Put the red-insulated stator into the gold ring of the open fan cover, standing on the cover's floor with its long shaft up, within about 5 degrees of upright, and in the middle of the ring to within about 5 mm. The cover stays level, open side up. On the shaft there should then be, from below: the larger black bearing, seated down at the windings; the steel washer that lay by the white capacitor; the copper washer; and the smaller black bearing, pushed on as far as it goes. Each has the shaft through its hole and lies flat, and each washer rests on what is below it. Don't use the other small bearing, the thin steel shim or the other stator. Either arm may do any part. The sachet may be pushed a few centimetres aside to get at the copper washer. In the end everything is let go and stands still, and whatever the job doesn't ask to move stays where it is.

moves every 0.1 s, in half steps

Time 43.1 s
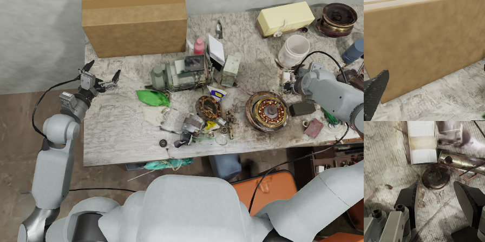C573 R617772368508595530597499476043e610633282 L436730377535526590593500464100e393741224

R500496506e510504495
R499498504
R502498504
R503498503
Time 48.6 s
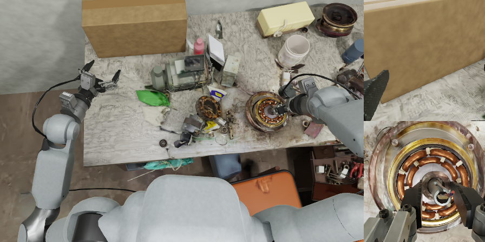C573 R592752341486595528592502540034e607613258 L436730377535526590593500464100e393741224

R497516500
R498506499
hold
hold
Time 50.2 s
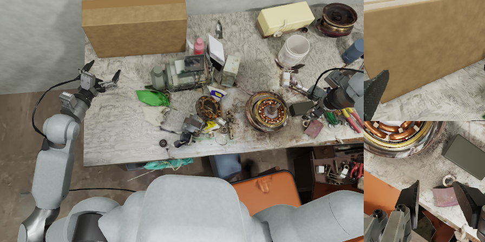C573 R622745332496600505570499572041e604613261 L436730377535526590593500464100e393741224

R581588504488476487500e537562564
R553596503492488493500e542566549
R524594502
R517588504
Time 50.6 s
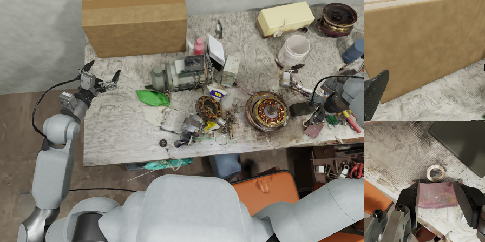C573 R632764333500600501563500577041e611624272 L436730377535526590593500464100e393741224

R509566502
R507548501
R506522502e514518502
R504508501e511510496
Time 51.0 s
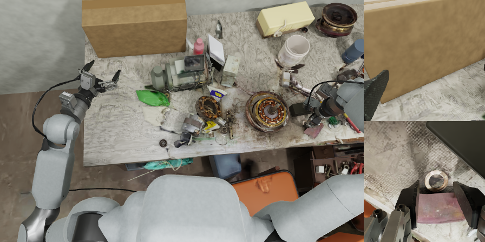C573 R633772333500600500563500577041e613630275 L436730377535526590593500464100e393741224

R502500504
R502498504
hold
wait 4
R501508496
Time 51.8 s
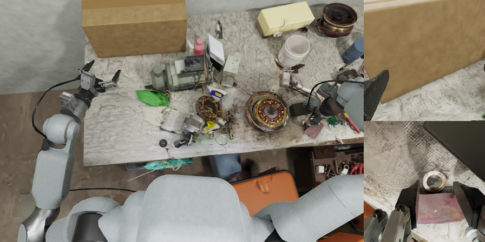C573 R633772333500600500563500578041e614630275 L436730377535526590593500464100e393741224

R502516491
R501516493
R497512495
R497508497
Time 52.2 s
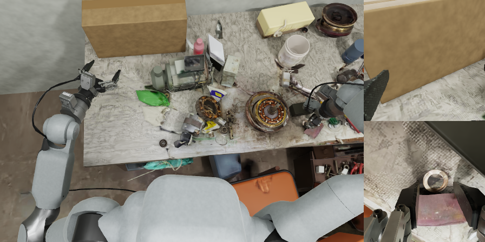C573 R634774332500600500563500577041e614631275 L436730377535526590593500464100e393741224

R497506497
R498504499
R498506499
R498506499
R497506497
R497506497500500500483
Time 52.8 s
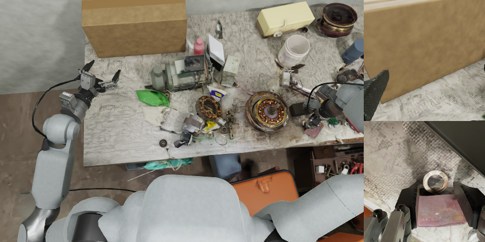C573 R634774333500600500563500577039e615631275 L436730377535526590593500464100e393741224

R497506497500500500483
R497506497500500500488
R498502496
R498502496
R498502496
R498502496500500500506
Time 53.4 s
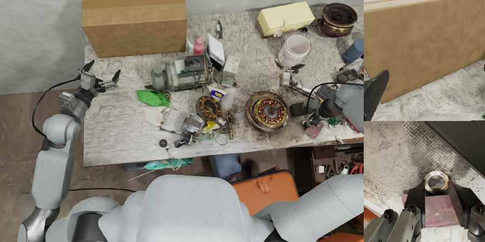C573 R633774333500600501563499578029e614631275 L436730377535526590593500464100e393741224

R498502496
R491492498
R484482500
R485444505
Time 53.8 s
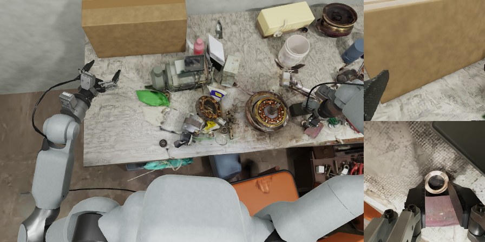C573 R632772332500600500563500577029e614629274 L436730377535526590593500464100e393741224

R489414506
R477388514503496500500e482444450
R459380514501494498500e476444448
R427378524503490500500
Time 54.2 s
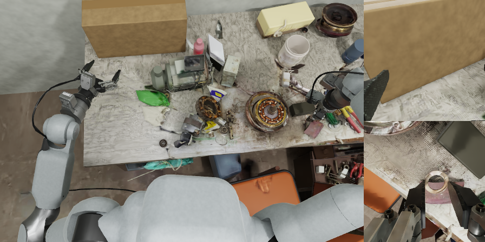C573 R625751333500600499561501579029e609618266 L436730377535526590593500464100e393741224

R407380528503486500500
R396390526502486501500
R394396528503486500500
R394440525501490498500
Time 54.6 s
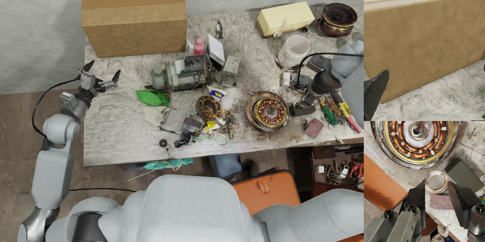C573 R605730338500600500554500584029e598608262 L436730377535526590593500464100e393741224

R394480525
R420506513e472494518
R446508511
R475504505
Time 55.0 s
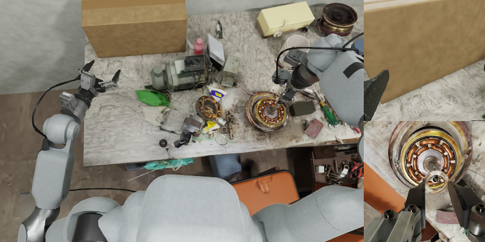C573 R591730341500600500553500585029e592607264 L436730377535526590593500464100e393741224

R490500502
hold
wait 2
R508512499500500503500
R517524496
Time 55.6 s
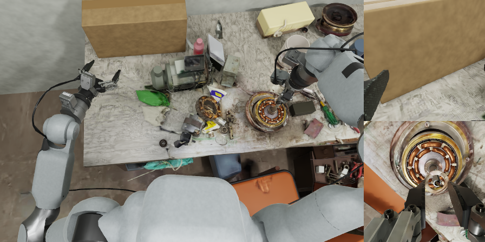C573 R591731341499600500553501585029e593607265 L436730377535526590593500464100e393741224

R517532493499502504500
R507530495e496506517
R503530497e489504519
R504530495
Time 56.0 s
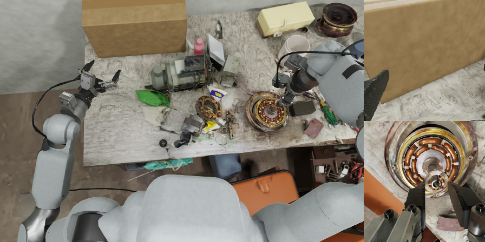C573 R593737340497600500554501584029e593609267 L436730377535526590593500464100e393741224

R501544496
R498558499
R497562497
R494556498
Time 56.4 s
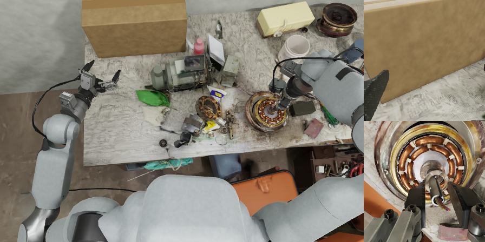C573 R593748340498600500554501584029e595612272 L436730377535526590593500464100e393741224

R494542498
R494532498
R496516499
R497506497
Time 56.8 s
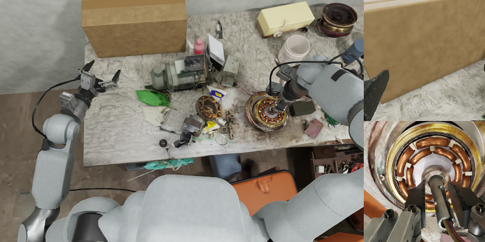C573 R593753340498600499554502584029e596615275 L436730377535526590593500464100e393741224

hold
hold
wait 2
R499498502500498500518
R499498502500498500518
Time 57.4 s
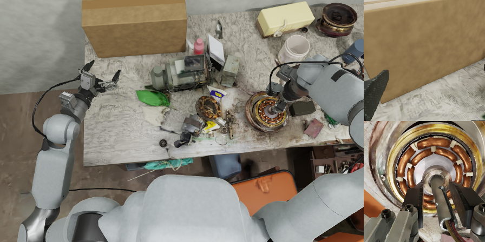C573 R593753340497600499553502585037e596614274 L436730377535526590593500464100e393741224

R500472503500500500514
R502446501
R505404507
R505378504
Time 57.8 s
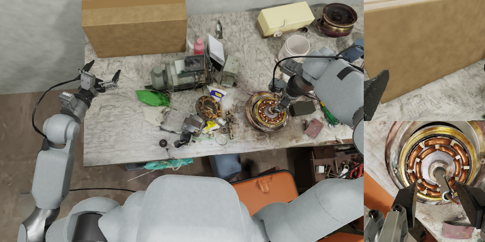C573 R592740339496600498553504585046e594610269 L436730377535526590593500464100e393741224

R457398497506500502500
R411434481510502506500
R371476460509500511500
R359496452508500512500
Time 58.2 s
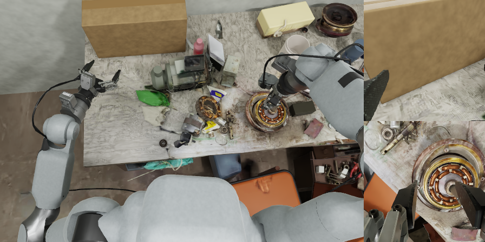C573 R573728336491599506555500583046e589603257 L436730377535526590593500464100e393741224

R354506448507498514500
R354506448508498512500e464478471
R356506447508498512500e459478478
R357508448506498511500
